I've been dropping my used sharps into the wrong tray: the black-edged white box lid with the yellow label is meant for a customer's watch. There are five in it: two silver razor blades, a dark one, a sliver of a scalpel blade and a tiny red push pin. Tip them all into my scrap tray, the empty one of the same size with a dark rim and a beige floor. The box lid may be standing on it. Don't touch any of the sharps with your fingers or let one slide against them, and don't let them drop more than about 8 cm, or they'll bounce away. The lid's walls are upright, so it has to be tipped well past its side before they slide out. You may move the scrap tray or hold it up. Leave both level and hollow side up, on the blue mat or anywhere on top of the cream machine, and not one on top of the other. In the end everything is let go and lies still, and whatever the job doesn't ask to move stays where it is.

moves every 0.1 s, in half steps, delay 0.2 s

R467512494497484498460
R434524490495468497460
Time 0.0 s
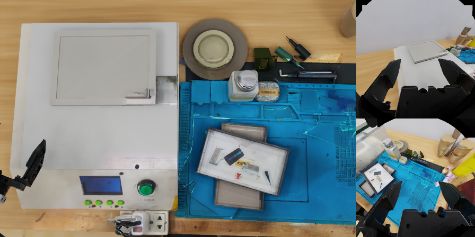C579 R582677273461559571590506544082e573664210 L427656277536526590593496464082e423675216

R395536479495452494460
R376540474495446494470e492506470
R367542467495446497482e491500464
R362540466497446498494
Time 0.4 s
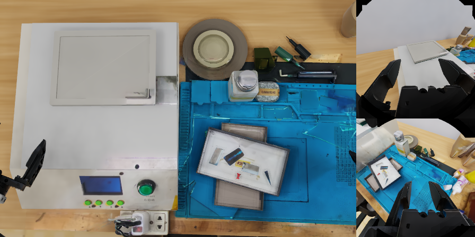C579 R571681270452563561581505559031e571666208 L427656277536526590593496464082e423675216

R363540462502450501500
R366542454502452501500
R373542447503454500500e488504475
R379542446502452497500e494498481
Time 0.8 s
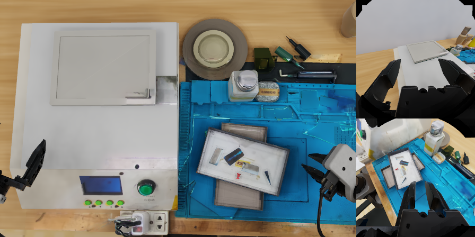C579 R549689264437565543560505580020e569667203 L427656277536526590593496464082e423675216

R396534449504456498500
R411528452504460501500
R450518470504476501500
R473508483500488503500
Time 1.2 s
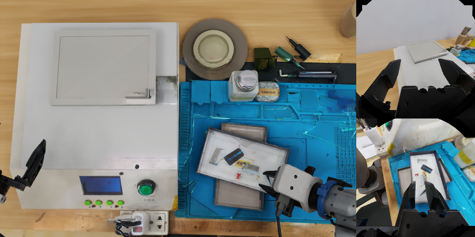C579 R530695255429566526537502593020e568668200 L427656277536526590593496464082e423675216

R489502495
R493500495
R495500497
R494500498
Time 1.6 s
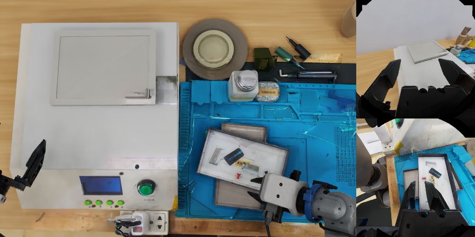C579 R526697253428566522530501595020e568668199 L427656277536526590593496464082e423675216

R494500498
R497500498
hold
hold
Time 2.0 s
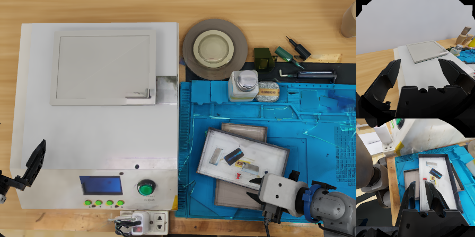C579 R526697253427565521530502596020e567668199 L427656277536526589593496464082e423675216

hold
R503518500
R507536500501498498500
R507546500
R504544498
R501536498
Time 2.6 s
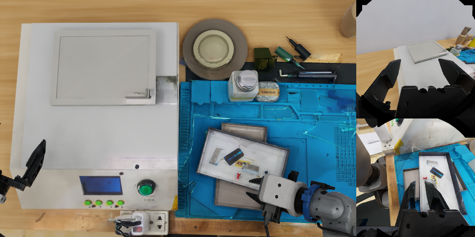C579 R526700253427565521529501596020e567669199 L427656277536526589593496464082e423675216

R501528498
R501518498500500500480
R500510500500500500480
R500504500500500500492
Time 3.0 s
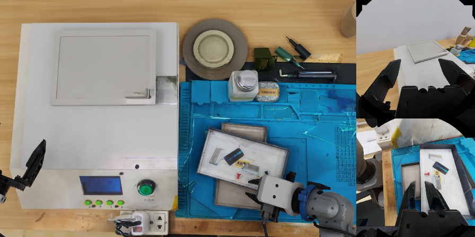C579 R526706252427565521529501596014e565670198 L427656277536526589593496464082e423675216

R500502500
R502482497
R506462495
R521426488
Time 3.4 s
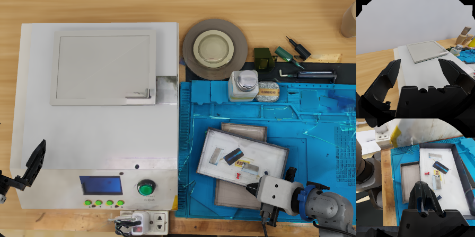C579 R526706253427565521529501596002e565670198 L427656277536526589593496464082e423675216

R528400481500498503499
R540382474
R545374471503502502499
R536388474498516503499e511430466
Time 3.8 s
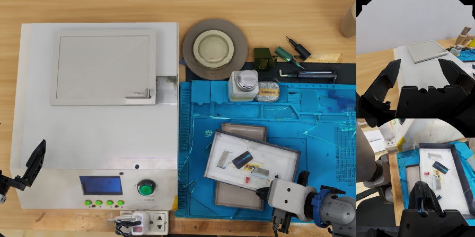C579 R531695250428566520529502596002e568665196 L427656277536526589593496464082e423675216

R524402480492528504499e507428469
R507432490480528511499
R498452503473528518499
R493474507465526522499
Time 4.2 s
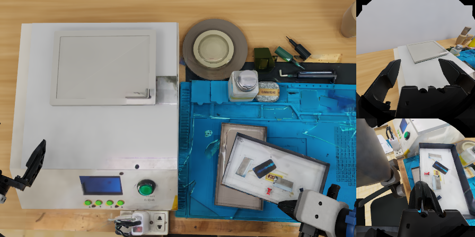C579 R536678245429566523537507592002e570654191 L427656277536526589593496464082e423675216

R491482509463530525499e515466520
R489488509466532527499e509476511
R486490510469534530499
R484492513475536532499
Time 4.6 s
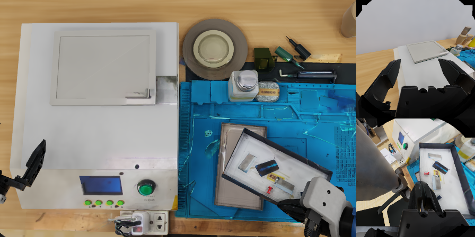C579 R535673245426563522549529582002e572649194 L427656277536526589593496464082e423675216

R481498513474534533499
R480502515476534534499
R480504515476536534499
R477506515477536533499
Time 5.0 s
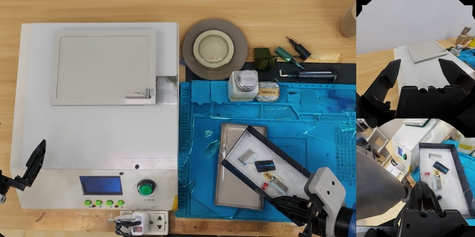C579 R531673247421554528557549566002e572649194 L427656277536526589593496464082e423675216

R476506517479536534499
R475508519480536535499
R475510519483538537499
R475514519486538537499
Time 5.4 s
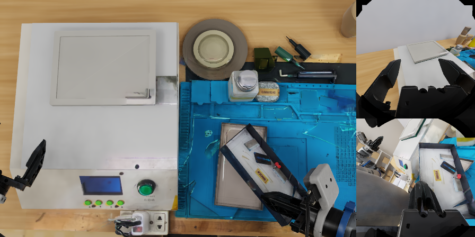C579 R527675249419544538558567546002e571652193 L427656277536526589593496464082e423675216

R473516518487536535499
R477516515490532532499e477520477
R479514512490528527499e478518479
R487508508495518518499
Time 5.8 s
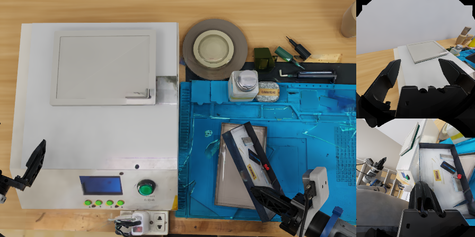C579 R523678253422532553552581528002e567657189 L427656277536526589593496464082e423675216

R492504504499508509499
hold
hold
hold
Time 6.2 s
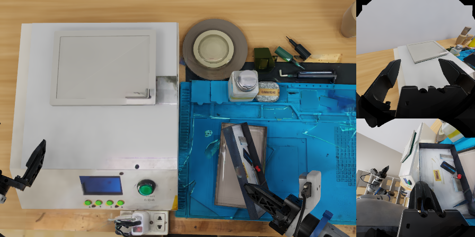C579 R521680254425527560546586520002e564660186 L427656277536526589593496464082e423675216

R500496500
hold
hold
hold
hold
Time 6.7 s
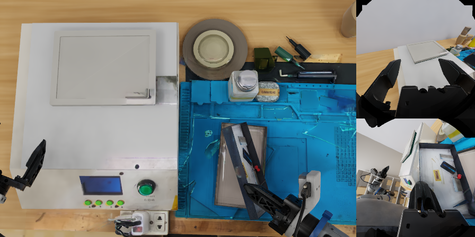C579 R521680254424526560546586521002e564660186 L427656277536526589593496464082e423675216

R491496506496504512499
R480494511494510525499
R474496513492514536499
R476498513491516540499
R483502510493516541499
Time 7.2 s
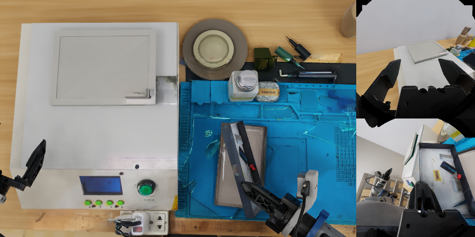C579 R519679255425520563539590518002e563662186 L427656277536526589593496464082e423675216

R490502507494516543499
R497504505496516541499
R503508502497514539499
R512508501498514540499
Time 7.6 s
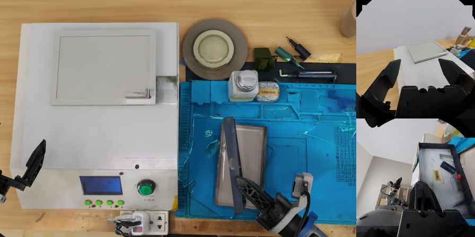C579 R518678258429503571516598512002e557668184 L427656277536526589593496464082e423675216

R520510499498514540499
R522508496500514542499
R523508495502514543499
R523508495502514543499
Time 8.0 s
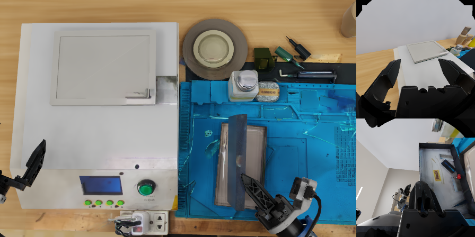C579 R521679259439487578494599512002e552671183 L427656277536526589593496464082e423675216

R525510493503512541499
R521508491504512542499
R522508489506514543499e465522505
R521502488508514545499e459522503
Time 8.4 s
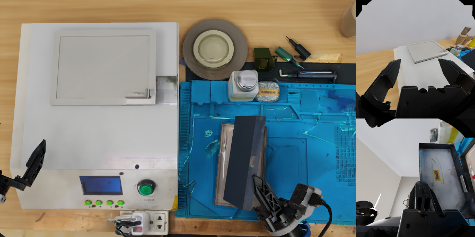C579 R527680258454469583469593517002e547674183 L427656277536526589593496464082e423675216

R519498487509514543499
R516490484509510536499
R513484485509510536499
R504486491507506525499e475506497
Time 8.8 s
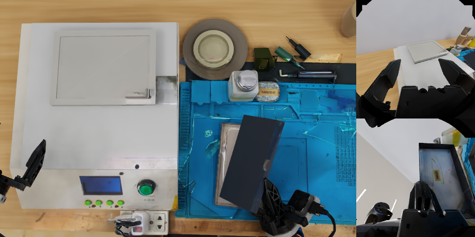C579 R532680256473455585449582527002e542676183 L427656277536526589593496464082e423675216

R499492494502502514499e481504499
R495498497
R491502499
R491500499
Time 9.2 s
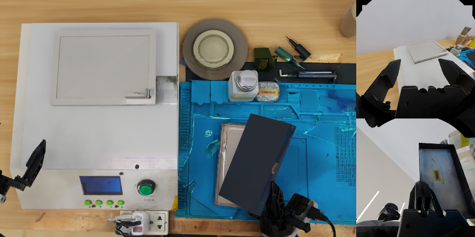C579 R534678255481450585443575532002e539677183 L427656277536526589593496464082e423675216

R491502499
R493500500
R494500498
hold
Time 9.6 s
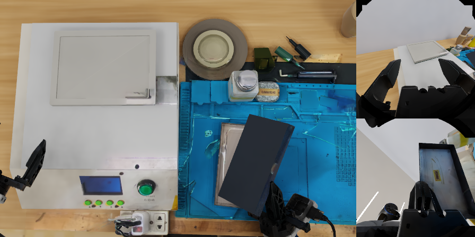C579 R533678255480450585442575531002e539677183 L427656277536526589593496464082e423675216

hold
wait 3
R499496502495500482499
R496492502493502465499
R498488503488504448499
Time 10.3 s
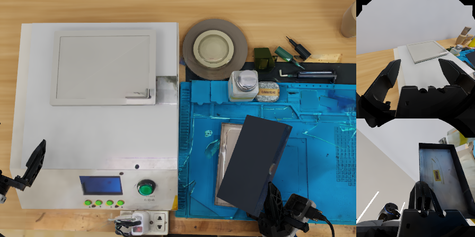C579 R532678255479451585442576530002e539677183 L427656277536526589593496464082e423675216

R499486504488506440499
R503486507486506436499e492478480
R505488511487506435499e494482484
R509490511487504435499
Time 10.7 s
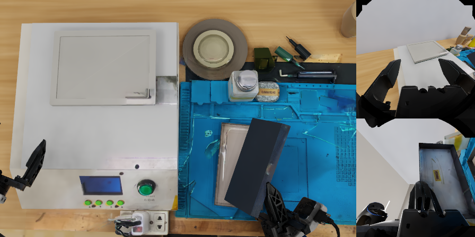C579 R531677255468466588467591523002e539672179 L427656277536526589593496464082e423675216

R512494511486502434499
R521496512487504435499
R524496515487504435499
R530500516487504435499
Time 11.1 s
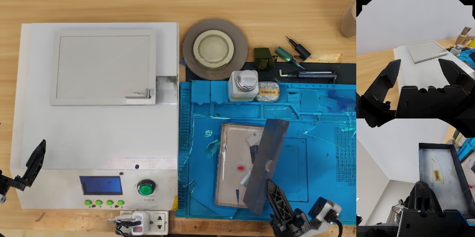C579 R532676257459491591509599514002e541668176 L427656277536526589593496464082e423675216

R535502517486504434499
R543504518486504436499
R549506517486502436499
R557508520486502436499
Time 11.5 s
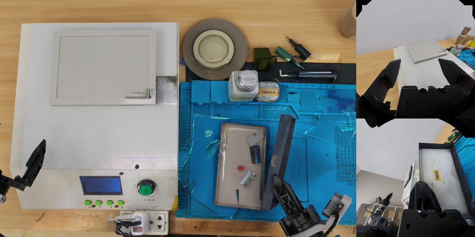C579 R535677259459513590542591506002e546665176 L427656277536526589593496464082e423675216

R560510523486502436499
R565514522486502436499
R569518520486502436499e552464527
R576528514486502436499e543468526
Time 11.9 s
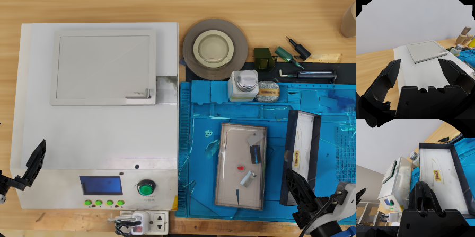C579 R542680261465537586573569499002e556660179 L427656277536526589593496464082e423675216

R580534512487502435499
R576546500487502435499
R567558488484500432499
R552578471487498439499
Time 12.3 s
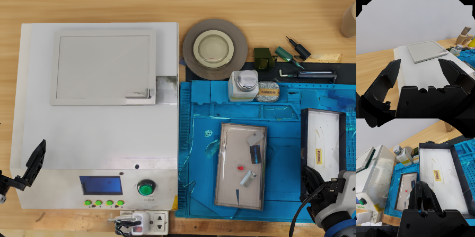C579 R551686262479556581592539497002e563656182 L427656277536526589593496464082e423675216

R538592460492496445499
R526586467497496463499
R517574480499496477499
R515552493501498488499
